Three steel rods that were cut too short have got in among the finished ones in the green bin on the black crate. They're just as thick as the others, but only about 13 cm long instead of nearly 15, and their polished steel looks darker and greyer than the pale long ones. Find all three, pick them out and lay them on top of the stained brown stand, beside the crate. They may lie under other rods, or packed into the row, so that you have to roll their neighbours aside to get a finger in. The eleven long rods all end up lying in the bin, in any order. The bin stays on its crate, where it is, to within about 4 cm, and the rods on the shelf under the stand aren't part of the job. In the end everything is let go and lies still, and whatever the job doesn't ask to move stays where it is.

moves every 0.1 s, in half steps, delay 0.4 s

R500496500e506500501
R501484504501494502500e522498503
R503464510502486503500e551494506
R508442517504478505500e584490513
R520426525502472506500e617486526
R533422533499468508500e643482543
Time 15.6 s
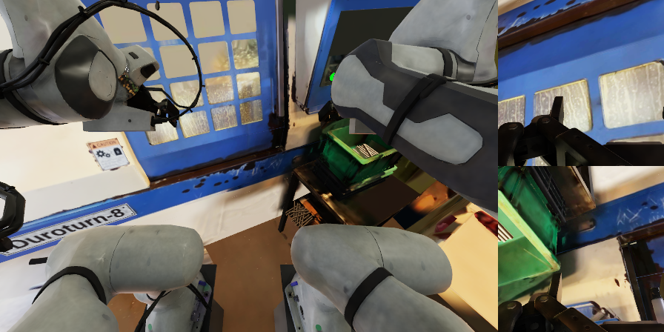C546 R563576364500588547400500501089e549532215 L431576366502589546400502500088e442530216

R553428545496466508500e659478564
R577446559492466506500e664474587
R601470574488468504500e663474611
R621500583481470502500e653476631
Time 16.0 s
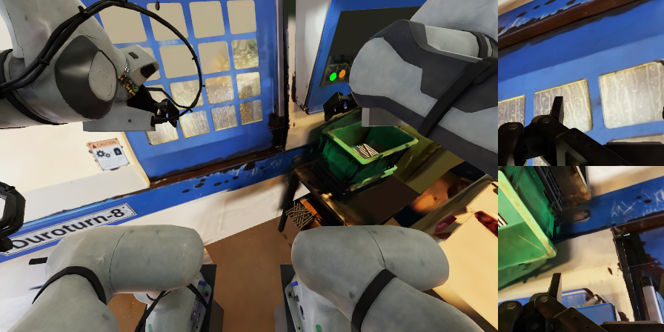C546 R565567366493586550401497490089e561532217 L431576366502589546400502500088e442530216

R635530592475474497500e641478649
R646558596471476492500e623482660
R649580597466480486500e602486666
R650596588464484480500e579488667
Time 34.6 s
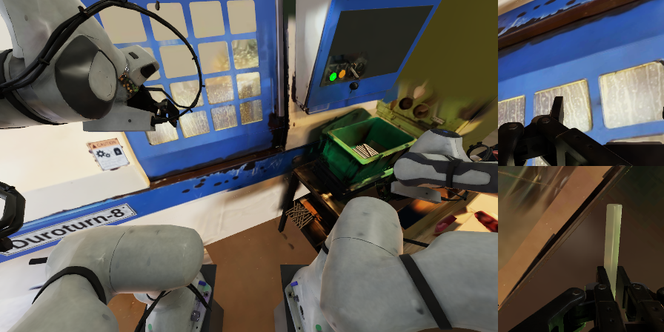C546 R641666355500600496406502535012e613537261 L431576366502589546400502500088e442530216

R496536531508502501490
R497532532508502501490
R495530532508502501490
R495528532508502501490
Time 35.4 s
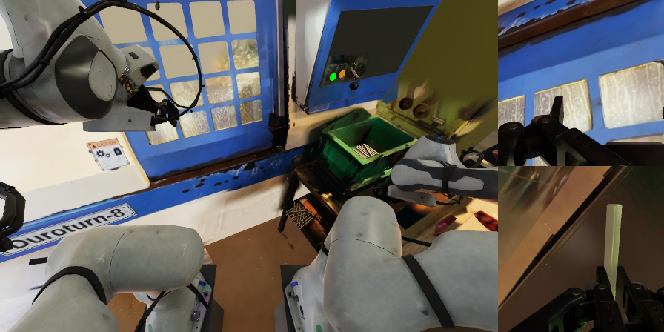C546 R641670356500600496406502535012e615540262 L431576366502589546400502500088e442530216

R496520531510502500519
R495520529508502501510
R494522528508502501500
R494522528508502501500
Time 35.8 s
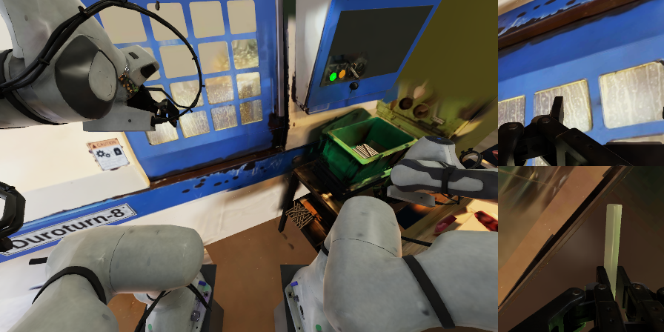C546 R641671356500600496407501535020e616541262 L431576366502589546400502500088e442530216

R494522528508502501500
R494522528508502501500
R494522528508502501500
R493520523507502502500
R492516519
R494510512
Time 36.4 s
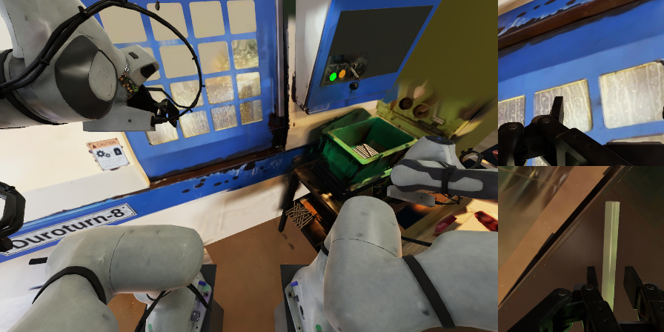C546 R641671357501600497407502535030e616541262 L431576366502589546400502500088e442530216

R495508506
R494508505
R500500500
hold
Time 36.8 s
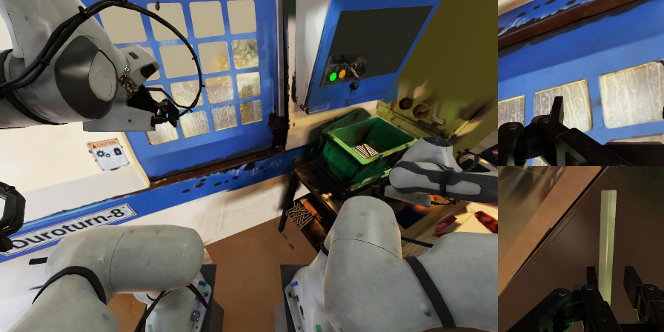C546 R641672359500600500407501536030e617543262 L431576366502589546400502500088e442530216

hold
hold
hold
hold
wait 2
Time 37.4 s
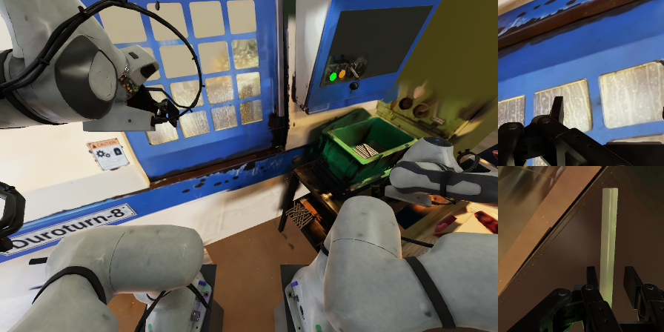C546 R641672359500600500407500537030e617543261 L431576366502589546400502500088e442530216

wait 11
R497464500
R497428500
R500384497
R501354489494498495500
R500340480491498492500
R496338472488498491500
R494344469487498490500
R494350469484498490500
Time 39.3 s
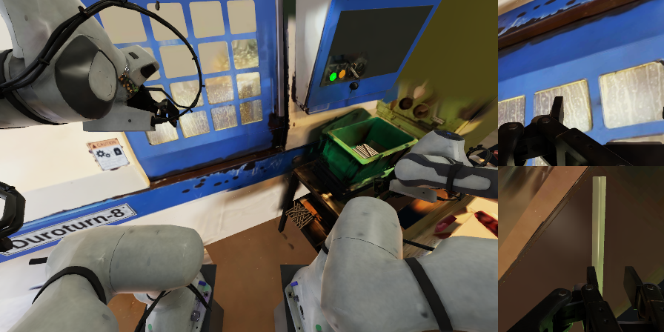C546 R641660363496600505407495537030e614541257 L431576366502589546400502500088e442530216

R492356473484498490500
R493356478485498491500
R488360497485496491500
R480364513485494494500
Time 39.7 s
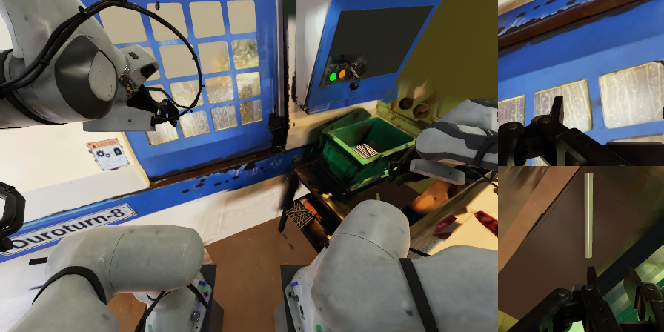C546 R642631362497600506407495537030e605533249 L431576366502589546400502500088e442530216

R464406538485490494500
R452444558485484494500
R443476573484480492500
R454494558484484492500
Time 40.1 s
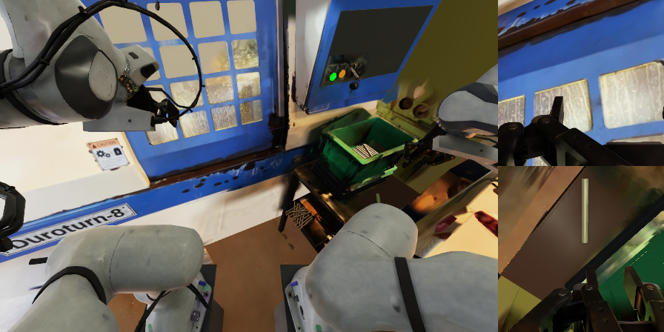C546 R640608362497600507406495535030e600529247 L431576366502589546400502500088e442530216

R454500561484486492500
R455504563484486492500
R451506571487484493500
R461506561485486491500
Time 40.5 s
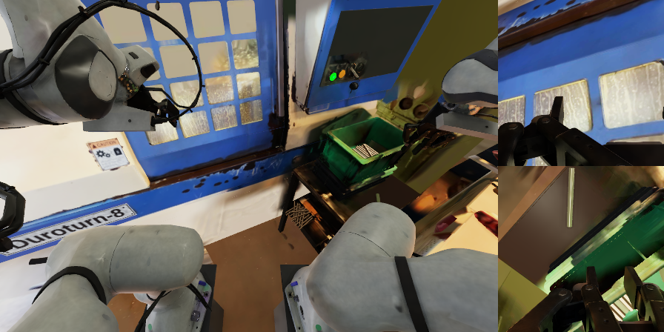C546 R633602371497600506404495526030e600527252 L431576366502589546400502500088e442530216

R459508565487484490500
R457512569488480491500
R451514577490476490500
R461510561490482490500
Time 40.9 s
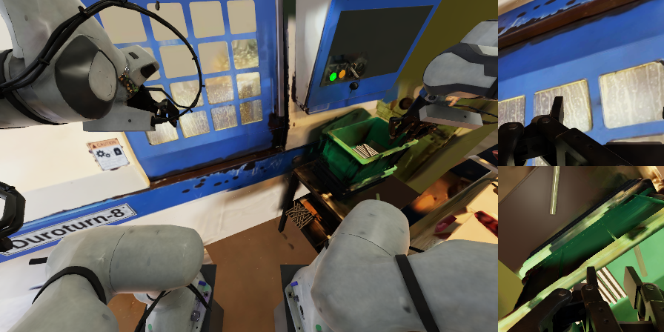C546 R626602380496600505402495519030e603526260 L431576366502589546400502500088e442530216

R464532551491484489500
R467552539491484489500
R466572534493482488500
R476560524493486488500
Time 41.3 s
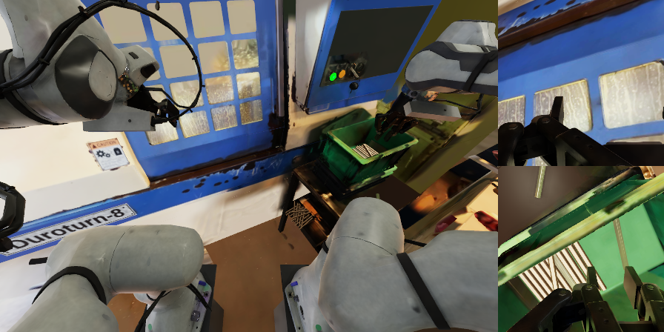C546 R620604388495600504401495509030e604526267 L431576366502589546400502500088e442530216

R479568512492484486500
R484576505491480485500
R483588501492478486500
R486574501493482485500
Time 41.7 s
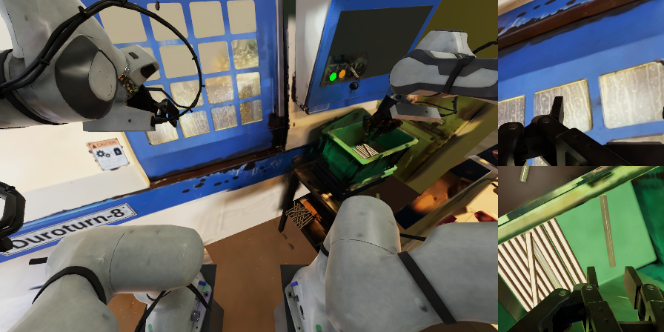C546 R614612393493600503400493501030e606527273 L431576366502589546400502500088e442530216

R480572500490484490500
R478566502487484493500
R477564503486486495500
R479558506486488495500
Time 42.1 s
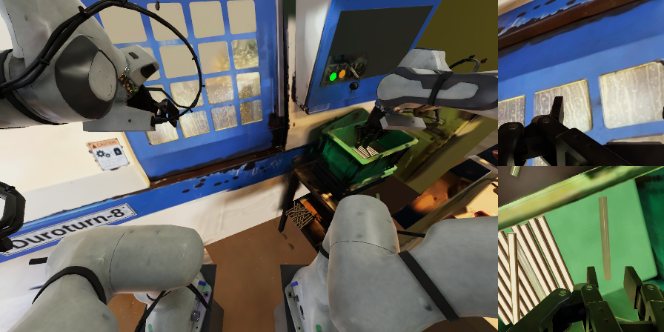C546 R612624392493600499401493492030e608529277 L431576366502589546400502500088e442530216

R487538510491490495500
R494530512495494494500
R500524513497496492500
R503524513498496491500
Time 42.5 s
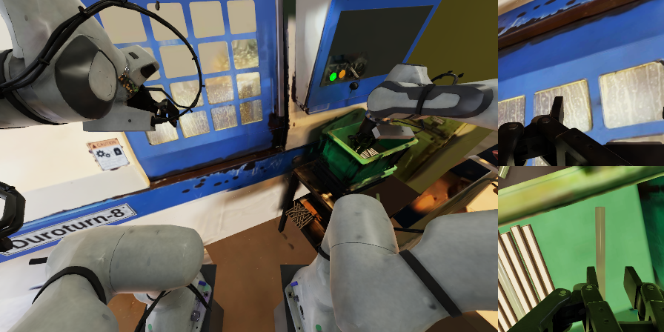C546 R608633391491599493401491487030e609530281 L431576366502589546400502500088e442530216

R501526514499496493500
R499524516499498493500
R499524516499498493500
R499524516499498493500
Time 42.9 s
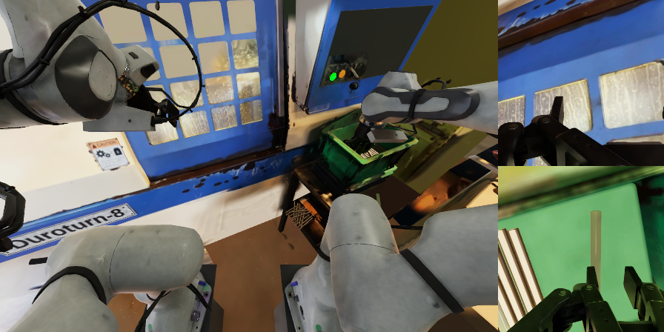C546 R607637390491599491402490485030e610531283 L431576366502589546400502500088e442530216

R499522516499498493500
R499516516501498492500
R499510516501498492500
R501506514501500492500
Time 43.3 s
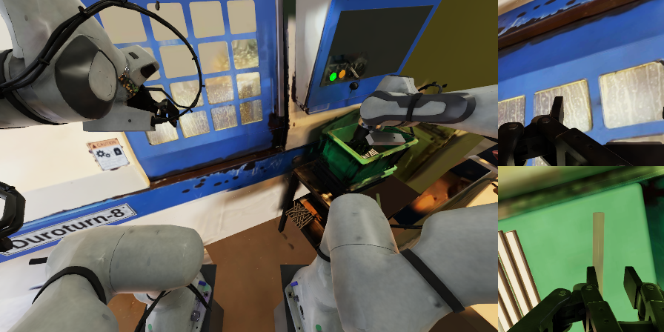C546 R607639390491599490402489485030e611532284 L431576366502589546400502500088e442530216

R501504514501500492500
R503504513500500490500
R503504513500500490500
R503504513500500490500
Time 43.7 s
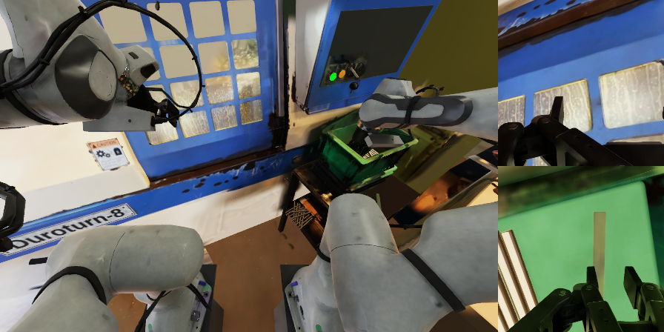C546 R607641391491599490402489484030e611533285 L431576366502589546400502500088e442530216

R503504513500500490500
R503504513500500490500
R500502513499500493500
R499500508
R502498506
R507498502
R508498501
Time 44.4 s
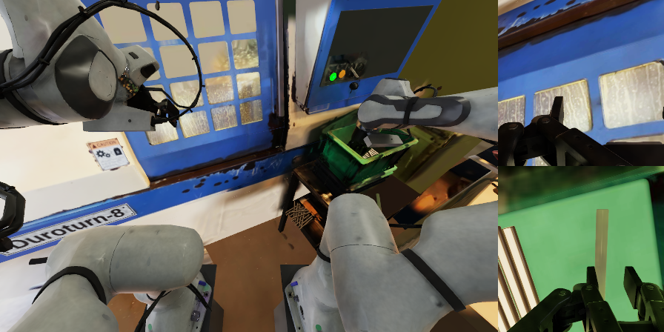C546 R607641392493599490402492483030e611533286 L431576366502589546400502500088e442530216

R507498499
R506498501
R503498500
hold
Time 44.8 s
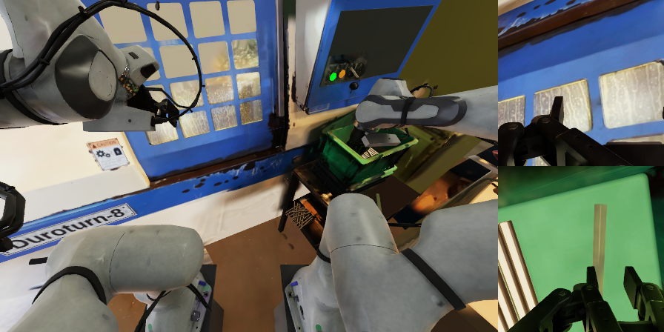C546 R606641392494599490402492483030e611533287 L431576366502589546400502500088e442530216

hold
hold
hold
hold
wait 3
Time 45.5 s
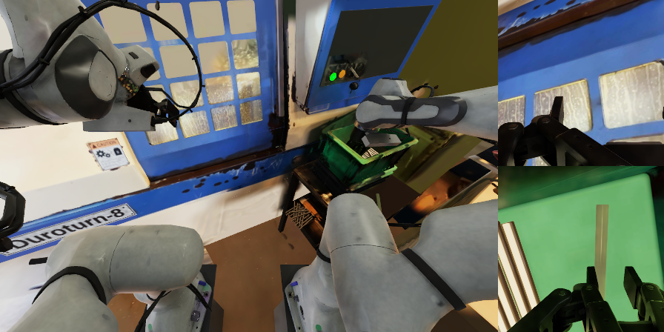C546 R607641392494599490402492483030e611533287 L431576366502589546400502500088e442530216

hold
R504508499
R506516498
R506524498
R503528500
R500528503
R497526505
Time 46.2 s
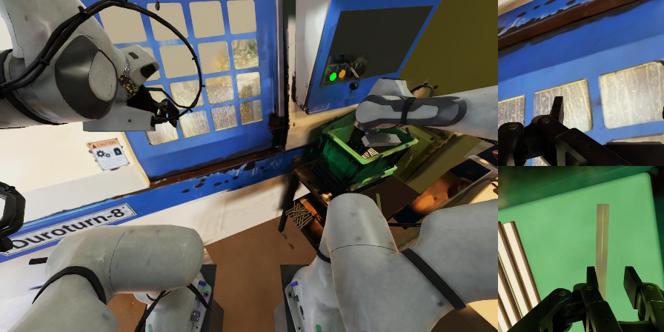C546 R608642392495599490402493484030e611533287 L431576366502589546400502500088e442530216

R495522504
R494522505
R494520505
R494522505
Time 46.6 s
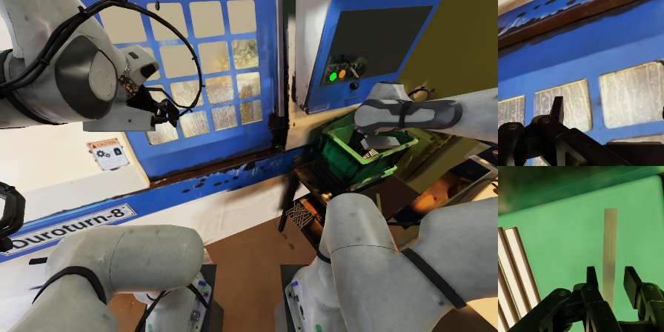C546 R608646392496599489402494484030e611534288 L431576366502589546400502500088e442530216

R494522505
R492522503
R492520503
R492520503
